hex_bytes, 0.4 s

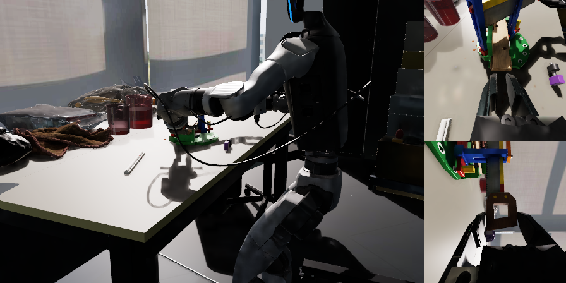R 70 212 1309, -97 1 22, -1 -100 0, 52. L -87 262 1091, 10 57 81, 99 -1 -12, 13. Camera 312, 0 26 97, 100 0 0

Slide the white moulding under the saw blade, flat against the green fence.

8D27A38C180280A804DAE8048058007F8803806DA9
